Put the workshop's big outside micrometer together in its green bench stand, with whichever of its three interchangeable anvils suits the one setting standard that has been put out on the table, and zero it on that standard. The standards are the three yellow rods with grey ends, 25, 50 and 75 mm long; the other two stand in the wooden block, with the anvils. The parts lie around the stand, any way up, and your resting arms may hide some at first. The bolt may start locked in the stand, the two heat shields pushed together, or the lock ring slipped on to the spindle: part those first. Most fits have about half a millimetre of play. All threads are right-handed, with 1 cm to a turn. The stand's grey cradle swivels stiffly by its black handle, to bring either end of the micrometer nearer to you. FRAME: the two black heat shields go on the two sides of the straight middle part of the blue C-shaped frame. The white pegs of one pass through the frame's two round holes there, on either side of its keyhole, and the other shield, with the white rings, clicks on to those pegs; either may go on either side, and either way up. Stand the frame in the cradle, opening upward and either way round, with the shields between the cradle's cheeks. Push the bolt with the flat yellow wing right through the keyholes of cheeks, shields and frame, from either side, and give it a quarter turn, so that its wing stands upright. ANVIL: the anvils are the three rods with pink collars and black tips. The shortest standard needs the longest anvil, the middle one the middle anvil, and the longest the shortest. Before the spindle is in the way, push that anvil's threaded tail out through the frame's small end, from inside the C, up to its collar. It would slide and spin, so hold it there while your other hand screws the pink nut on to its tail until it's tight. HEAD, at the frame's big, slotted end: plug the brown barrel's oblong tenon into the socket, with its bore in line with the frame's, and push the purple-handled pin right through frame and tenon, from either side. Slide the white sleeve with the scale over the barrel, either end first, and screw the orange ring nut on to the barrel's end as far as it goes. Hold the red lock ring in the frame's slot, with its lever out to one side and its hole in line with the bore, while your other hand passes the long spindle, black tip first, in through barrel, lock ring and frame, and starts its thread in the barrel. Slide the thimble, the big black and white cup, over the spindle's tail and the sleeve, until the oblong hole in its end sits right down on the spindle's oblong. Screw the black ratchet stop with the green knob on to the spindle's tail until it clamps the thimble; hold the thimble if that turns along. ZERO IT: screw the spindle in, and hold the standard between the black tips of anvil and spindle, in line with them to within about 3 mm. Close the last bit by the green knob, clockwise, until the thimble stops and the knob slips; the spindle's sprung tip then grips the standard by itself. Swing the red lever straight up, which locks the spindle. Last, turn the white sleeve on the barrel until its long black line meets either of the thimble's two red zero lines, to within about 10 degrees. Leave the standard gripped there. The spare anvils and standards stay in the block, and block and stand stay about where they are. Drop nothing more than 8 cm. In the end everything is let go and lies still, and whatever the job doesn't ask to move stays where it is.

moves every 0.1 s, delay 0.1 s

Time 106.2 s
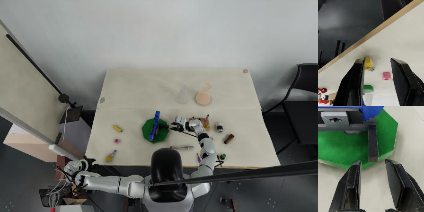C558 R512752376416550522526501597028e556714322 L403754321533586539432493573030e423695286

L493502491497499503500
L494502491497499503500
L495501493497500502500
L497501495
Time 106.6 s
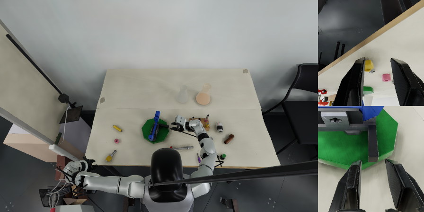C558 R512752376416550522526501597028e556714322 L402754320532587538431493572030e423695286

L498501497
hold
hold
hold
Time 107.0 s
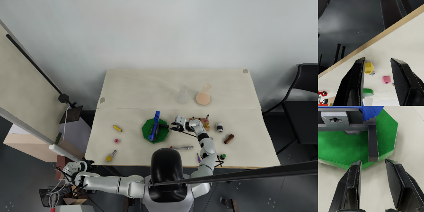C558 R512752376416550522526501597028e556714323 L401754318531588537432494573030e423695286

Re500488505
Re500485506
R502500501
R504505500
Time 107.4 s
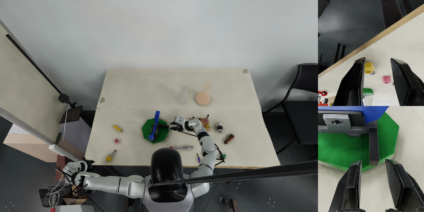C558 R511751375416551520524500597028e556711324 L401754319531588537432494573030e423695286

R503498504
R501495504
R500494504
R500495503
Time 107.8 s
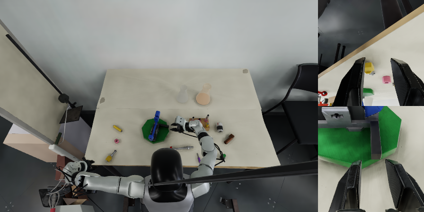C558 R512753375417551521525502597028e556711324 L401754319531588537432494573030e423695286

R500496502
R501498501
hold
hold
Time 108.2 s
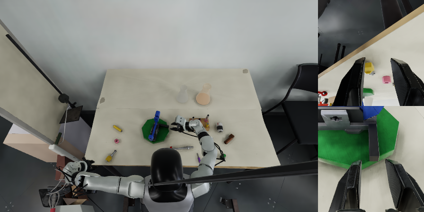C558 R512752375417551521525501597028e555711324 L401754319531588537432494573030e423695286

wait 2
R494504503
R487507505501500499500
R483510506
R485511506
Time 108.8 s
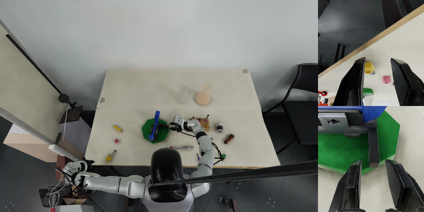C558 R509753376416550521525500597028e552712325 L401754319531588537432494573030e423695286

R491509504500501498472
R499505503500501498472
R502502501500500498486
R502502500500500498487
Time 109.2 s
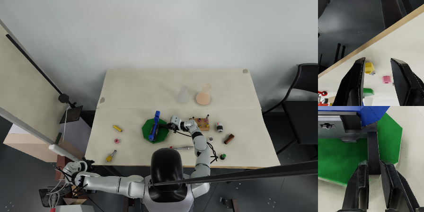C558 R505755378416550522526500597014e547713326 L401754319531588537432494573030e423695286

R502502500500500498487
R502502500
R503502496500506499490
R503502491500513499490
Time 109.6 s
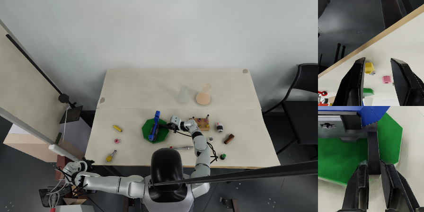C558 R505755377417551523526500597014e549713325 L401754319531588537432494573030e423695286

R501502488499517500490
R501503487499519500490
R500503487499519500490
R500503487499519501490
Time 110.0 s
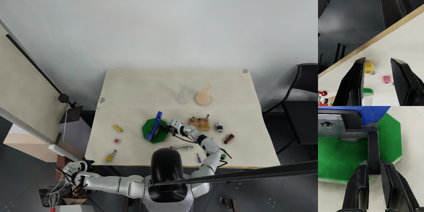C558 R506755374423551538543498590014e561710321 L401754319531588537432494573030e423695286

R499503487498519501490
R499503487498520501490
R498503487498520501490
R498503487498520501490
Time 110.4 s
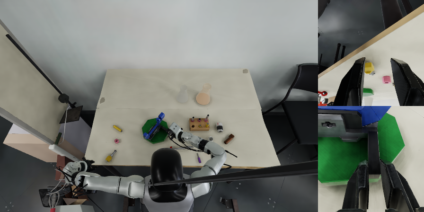C558 R506755370433550554562498579014e566710318 L401754319531588537432494573030e423695286

R497503487498520501490
R496503487498520501490
R496503487498520500490
R495503487498520500490
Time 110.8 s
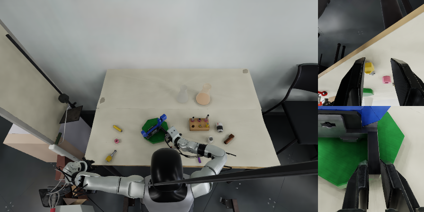C558 R505755366446550568578498563014e567712316 L401754319531588537432494573030e423695286

R497503491499513500490
R497503492499511501490
R496503492499511501490
R496503492499512501490
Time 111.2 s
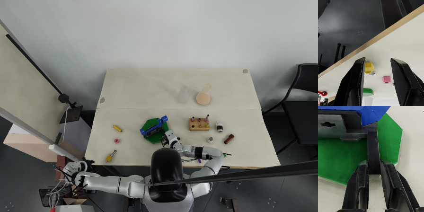C558 R503755363458550576587498549014e564715316 L401754319531588537432494573030e423695286

R495503492498512501490
R495503492498513501490
R495503492498513501490
R497503494498509501490
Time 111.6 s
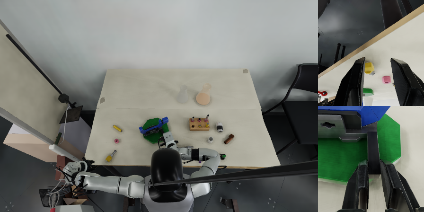C558 R502755361470550581593498536014e560719317 L401754319531588537432494573030e423695286

R499503496498504501490
R499502497
R499503497499501501515
R499503497499501501515
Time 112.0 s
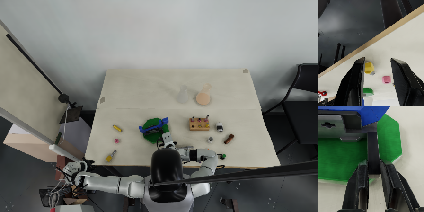C558 R501755361474550583595498531015e558721317 L401754319531588537432494573030e423695286

R499502497499501501511
R497499497
R497498498
R497499498
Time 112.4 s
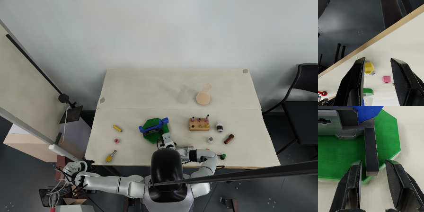C558 R502756360475551583595498530027e558721317 L401754319531588537432494573030e423695286

R498499499
hold
hold
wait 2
R503495490 L507499505500498499517
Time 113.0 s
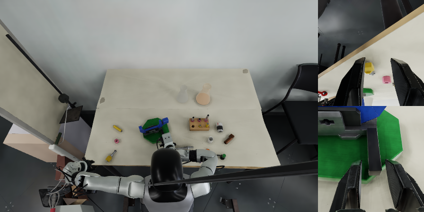C558 R501756360475551582595499530027e558722317 L401754319531588537432494573030e423695286

R505490482500500501500 L513498508500497497517
R505487479 L517499508499497496509
R504489483 L514500506499497496500
R502494490 L513498506
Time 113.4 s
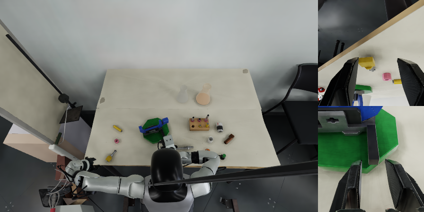C558 R503752355474551582596500530027e560721315 L405754321532587538429496570046e423692285

R502499496 L512497507499500499500
R502500499 L511497507
L510498506
L509497506
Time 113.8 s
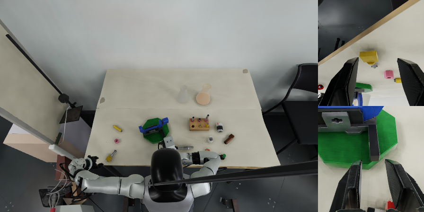C558 R503751353474551582595501530027e561721315 L408753323533587537428498570046e424689284

L509496506
L509496507
L507497506
L505498505
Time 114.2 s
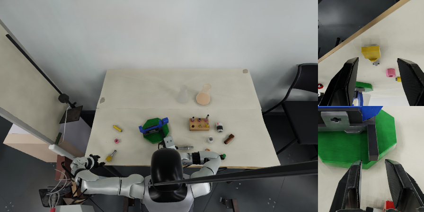C558 R503751353474551582595500530027e561721315 L411753324533587536428498570046e424688283

L502498504
L502497503
L501497504
L501497504
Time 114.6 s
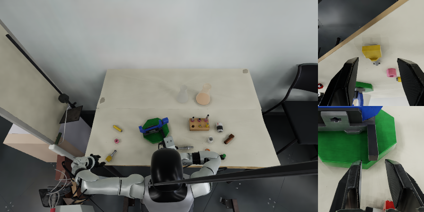C558 R503751353474550582595500530027e561721315 L411752324533587536428498570046e424688283

L501498503
hold
hold
hold
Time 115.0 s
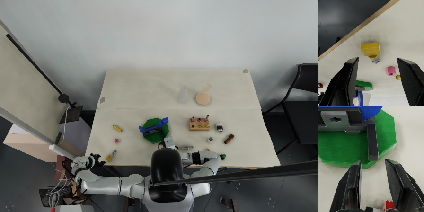C558 R503751353474550582595500530027e561721315 L411752325533587537429497570046e424687283

hold
L502499500495494502509
L504499501491487504509
L505499500488483505505
L506500499487482505500
L505499501488483505500
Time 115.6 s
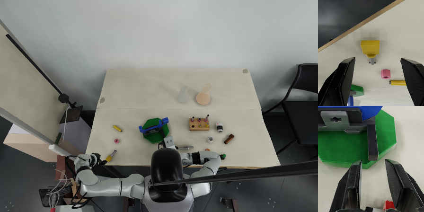C558 R503751353474550582595500530027e561721315 L412751326524591533419501558055e425685281

L505498502488483505500
L505498501488482506500
L506498501487482506500
L507498501487482505500
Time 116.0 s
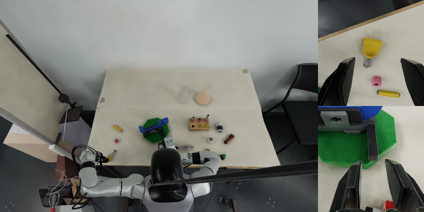C558 R503751353474550582595500530027e561721315 L414751326512597523408502539055e425684282

L506497501487482505500
L506497500488482505500
L505496499488481505500
L502497498492487503500
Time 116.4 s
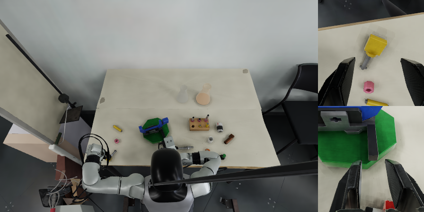C558 R503751353474550582595500530027e561721315 L416750327503600509402501519055e424687286

L501498498496494501500
hold
L502500502
L502500502
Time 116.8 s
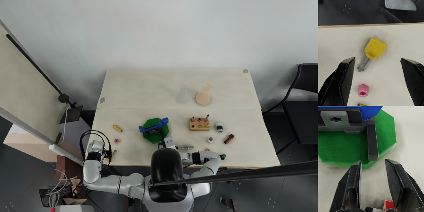C558 R503751353474550582595500530027e561721315 L416750326500600504400500510055e424689289

L502500502
L502500502
L501500501
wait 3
L500509501500500501500
L501516501500500502500
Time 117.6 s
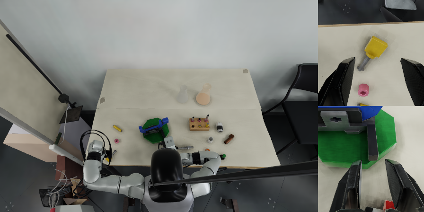C558 R503751353474550582595500530027e561721315 L416750327500600504401499510055e424689289

L502517500
L500515499500499501500
L499514499
L500513498
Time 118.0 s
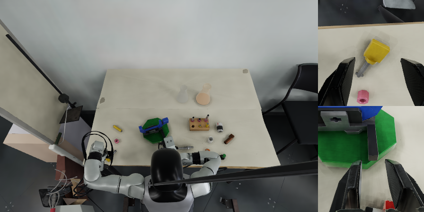C558 R503751353474550582595500530027e561721315 L416755327498600505401497511055e424690290

L500511498
L500510498
L499508498
L499508498
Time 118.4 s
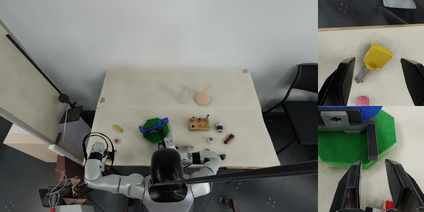C558 R503751353474550582595500530027e561721315 L417758328498600505401497511055e424692291

L499508498
L499507498
L499505497
L499504497
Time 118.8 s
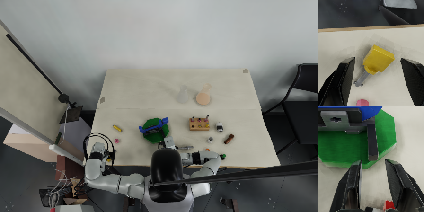C558 R503751353474550582595500530027e561721315 L417760328498600505401497511055e424692291

L499503497
L499502497499499500460
L499502497499499500460
L499502497499499500460
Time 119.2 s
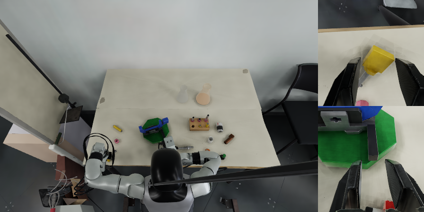C558 R503751353474550582595500530027e561721315 L417760328498600505401497510039e424693291

L499502497499499500464
L499502497499499501464
L499502497499500501464
L499502497
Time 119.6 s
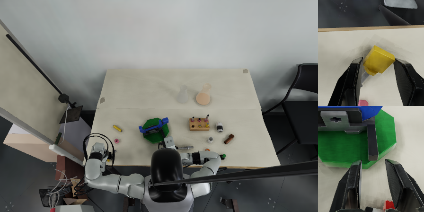C558 R503751353474550582595500530027e561721315 L417760328498600506400498509036e424692291

L500502498
L500502498
L500501498
L500501498
L500502498
L500502498
L500501498
L500501498
L500501498
L500502498
L499501498
L499501498
L500501498499493500490
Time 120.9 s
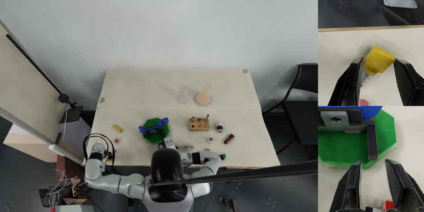C558 R503751353474550582595500530027e561721315 L417760328498600506400497510036e424692291

L500501498499487500490
L500501499499482500490
L500501499499481500490
L500501500499481500490
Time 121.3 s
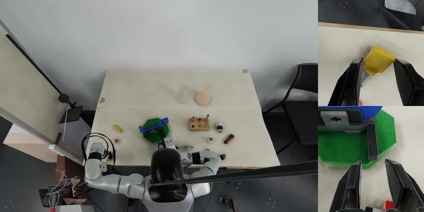C558 R503751353474550582595500530027e561721315 L417760328498600505400498494036e424693291

L500501500499481500490
L500501500500481500490
L500501500500481500490
L500501499500481500490
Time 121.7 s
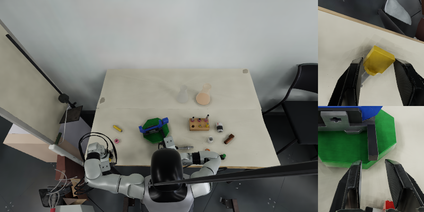C558 R503751353474550582595500530027e561721315 L417760328497600504404498472036e424693292

L500501500500481500490
L499501500500487500490
L499501500500494500490
L498501500500498500514
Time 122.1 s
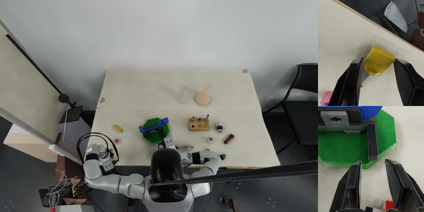C558 R503751353474550582595500530027e561721315 L417760327497600503410498456036e424693291

L498501500500499501513
L498501500500499501510
L501498503
L502498503
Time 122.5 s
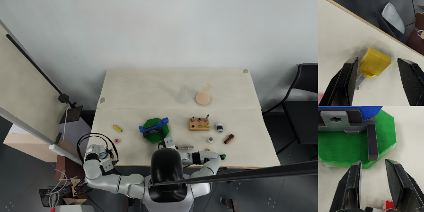C558 R503751353474550582595500530027e561721315 L416761327495600502411496454047e424693291

L502498503
L501499502501509499500
L500499502501518500500
L498499500500525502500
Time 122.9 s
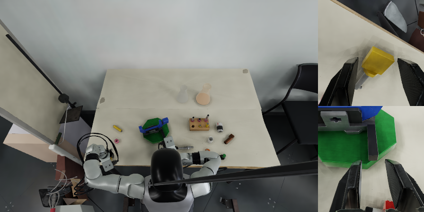C558 R503751353474550582595500530027e561721315 L417761327496600503409498459047e424693291

L498500500499527502500
L498500500499528502500
L497500500500528502500
L496499499500518502500
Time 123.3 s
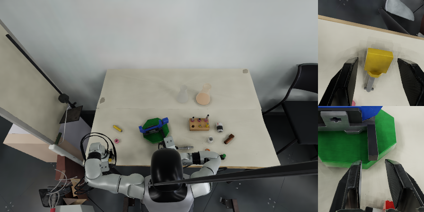C558 R503751353474550582595500530027e561721315 L417761328498600504401498489047e424693292

L495499499500508502500
L497499500
L497499500
L497499500
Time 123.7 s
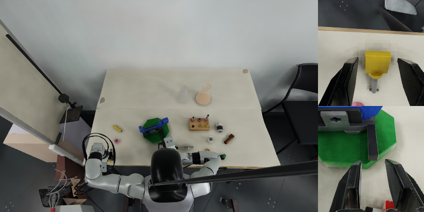C558 R503751353474550582595500530027e561721315 L417761327498600504400498500047e424693292

L497499500
L498499500
hold
hold
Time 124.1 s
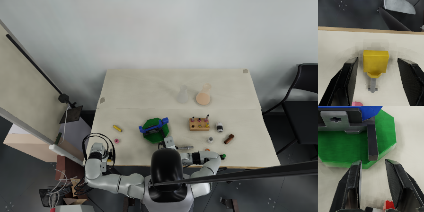C558 R503751353474550582595500530027e561721315 L416761327497600504400497501047e424693291

hold
L502501500500501500500
L504502499
L504502499
L504503499
L502503498
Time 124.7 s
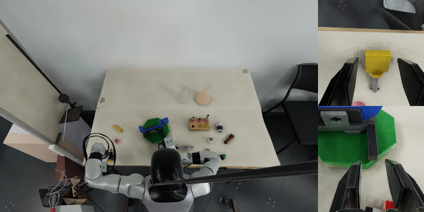C558 R503751353474550582595500530027e561721315 L417761327497600505400497502047e424692291

L502502498
L502502499499500500460
L501501498499500500460
L502501499500500499467
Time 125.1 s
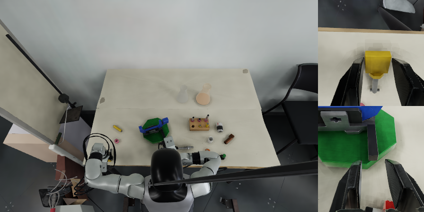C558 R503751353474550582595500530027e561721315 L417761327496600505400496502030e424692291

L502501500500501499473
L501501499500500500473
L501501499499500500473
hold
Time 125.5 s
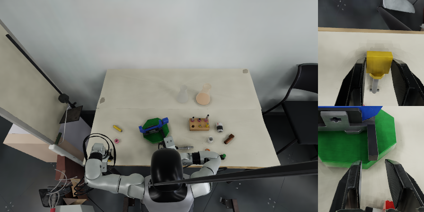C558 R503751353474550582595500530027e561721315 L417761327496600505400496502028e424692291

hold
hold
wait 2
R499499502504494503500
R498498504508488505500
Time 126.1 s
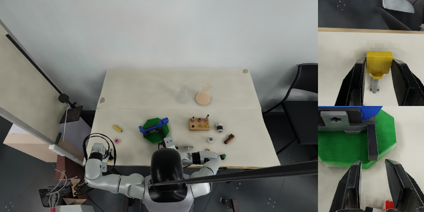C558 R503751353473550582595500531027e562720315 L417761327496600505400496502028e424692291

R497496507511483505500 L501490500
R496495507512482504500 L501479499
R496495507511481502500 L512479507501499501490
R496495507509481501500 L521483514502497502490
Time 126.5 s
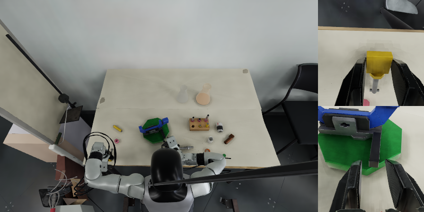C558 R503750355455539580588500548027e567718312 L419758327497600504400497502028e424692292

R498497505506487500500 L524490514502497499490
R498496506504489500500 L526494513502497499490
R497496506503488499500 L528497515503495501490
R499496508503487498500 L536497518503495499490
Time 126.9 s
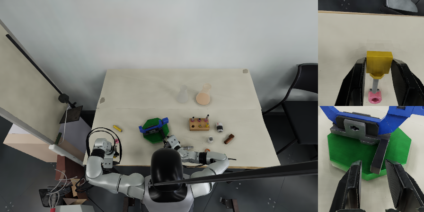C558 R502750356441534573578498563027e570715311 L427756331496600504400496500028e425693294

R499496507501486498500 L538497516503494499490
R499496508499486498500 L539496513503493500490
R499496508497488497500 L539496511503493500490
R500498508493490498500 L540495508503493499490
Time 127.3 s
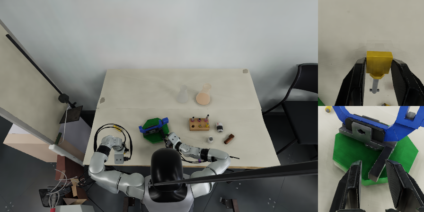C558 R501749358430535562565495576027e570711313 L440756337495600506400495495028e426695299

R501498508491490498500 L540493505503492499490
R502497509490491499500 L540492503503492499490
R502496509489493500500 L541491501503491500490
R502496509488494501500 L540491500503491500490
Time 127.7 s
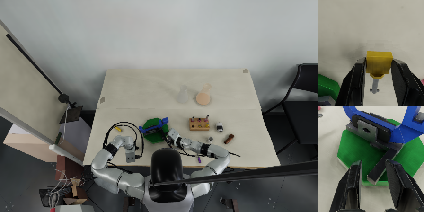C558 R500749359423543547553502585027e569708315 L455755339495599509401496488028e428697304

R501496509488494502500 L539490499503490500490
R500495509488495504500 L538490502503490500490
R500494509488495505500 L539491505503490500490
R500493509488496505500 L537492507504490500490
